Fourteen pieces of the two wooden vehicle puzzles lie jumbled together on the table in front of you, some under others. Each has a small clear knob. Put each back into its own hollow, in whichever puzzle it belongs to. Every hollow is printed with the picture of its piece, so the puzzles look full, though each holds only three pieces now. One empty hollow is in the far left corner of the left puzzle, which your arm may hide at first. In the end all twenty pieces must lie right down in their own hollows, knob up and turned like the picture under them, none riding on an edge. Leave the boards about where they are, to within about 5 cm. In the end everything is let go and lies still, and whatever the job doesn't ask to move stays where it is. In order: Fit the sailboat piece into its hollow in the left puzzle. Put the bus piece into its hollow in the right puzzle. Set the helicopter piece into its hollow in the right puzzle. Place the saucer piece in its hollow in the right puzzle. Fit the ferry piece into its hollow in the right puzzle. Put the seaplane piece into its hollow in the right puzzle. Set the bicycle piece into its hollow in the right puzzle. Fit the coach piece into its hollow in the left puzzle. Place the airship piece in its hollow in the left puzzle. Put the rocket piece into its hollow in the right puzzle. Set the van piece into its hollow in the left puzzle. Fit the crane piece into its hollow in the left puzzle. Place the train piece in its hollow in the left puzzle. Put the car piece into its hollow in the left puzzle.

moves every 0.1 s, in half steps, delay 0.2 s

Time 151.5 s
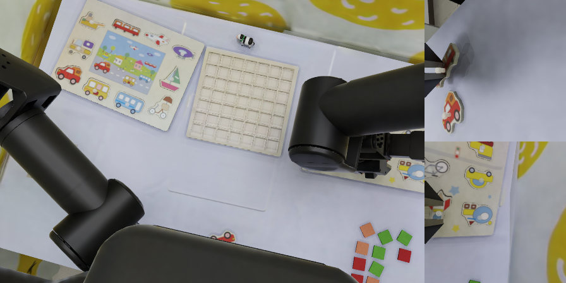C582 R590692268563578492488500401016e577581267 L498700213556577470544503590007e415621283

L489462627493468525494
L494466642496462526494
L493472645497458530494
L489480641499452532494
L489484641503450530494
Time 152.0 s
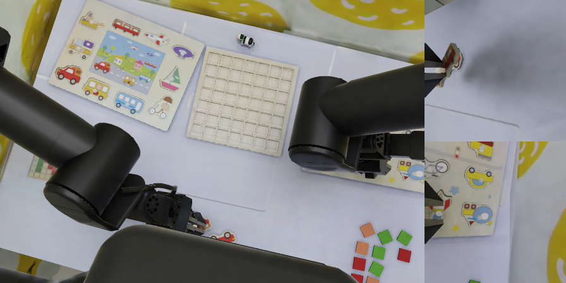C582 R590692268563578492488500401016e577581267 L493692240543587477516518597007e408608287

L483488635503448530494
L483488633504446528494
L478490626506444527494
L475492621508442527494
L471496616512440524494e496494499
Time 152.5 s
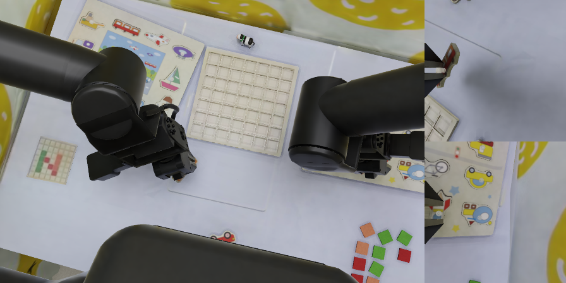C582 R590692268563578492488500401016e577581267 L487690271523597494465514593007e408600290

L468498614515440522494e492500496
L462500606517438520494
L459502603518438517494
L455504598521438514494
L452506595525438513494
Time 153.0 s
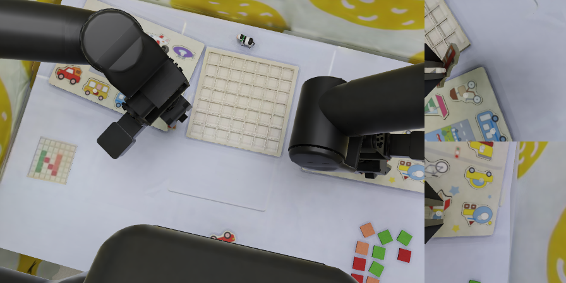C582 R590692268563578492488500401016e577581267 L479689299501599514421492561007e407599290

L448508589528438510494
L448510587530440508494
L444512584533442504494
L443514585537442503494
L438520582538444501494
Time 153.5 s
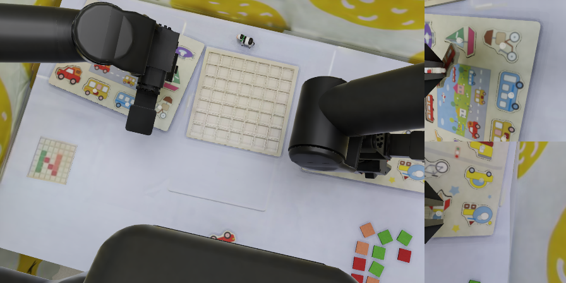C582 R590692268563578492488500401016e577581267 L466691323479591535403475507007e405603287

L438524582539446498494
L441532575537454497494
L444536570532462496494
L458536555522476497494
L472534544512488498494
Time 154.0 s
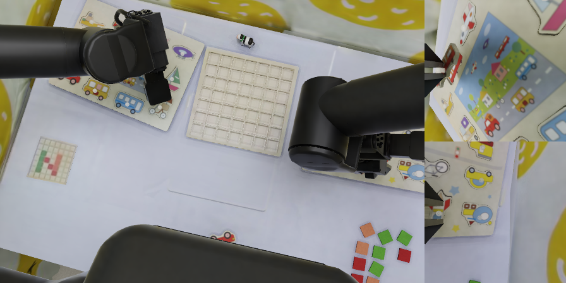C582 R590692268563578492488500401016e577581267 L451697343462577550411484458007e406610285

L487520525506494498494
L492504509
hold
hold
hold
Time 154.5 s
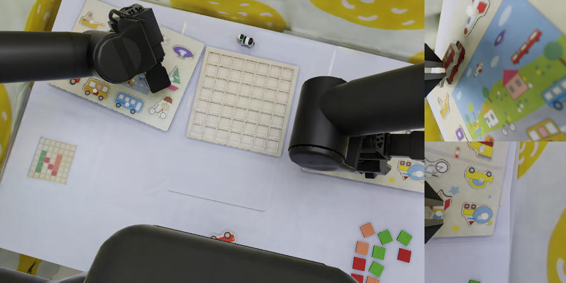C582 R590692268563578492488500401016e577581267 L448702349459575552413487452007e408614284

L500502500
L499508498500500500494
L502510499
L503508501
L503506503
L503504503501500497494
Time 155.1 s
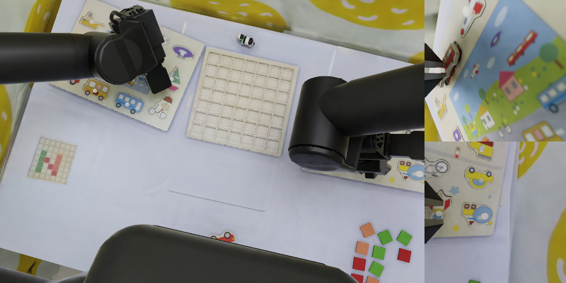C582 R590692268563578492488500401016e577581267 L448703349459575552413487452007e409614284

L503506501503500491494
L497506499506500486494
L493506498506500486494
L493506498506500486494
L495504497503500491494
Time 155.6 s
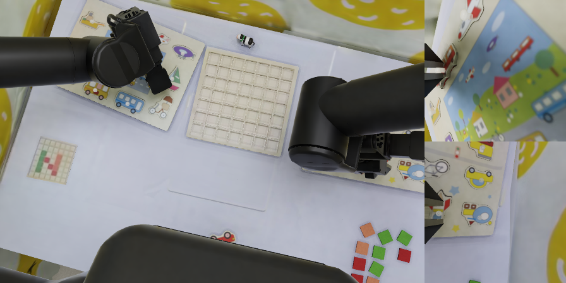C582 R590692268563578492488500401016e577581267 L449704349466576555412496452007e407615283

L495502497
L500500500
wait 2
L498498501500498500514
L498498501500498500511
L500494500500500500509
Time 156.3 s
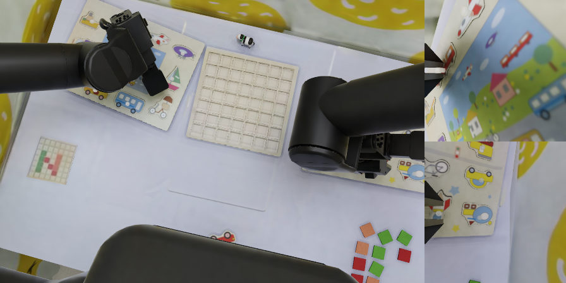C582 R590692268563578492488500401016e577581267 L448705349469577556412500452008e405615281

L500488500
L501474502
L499462504
L514458483498502501500
L525458459494504500500
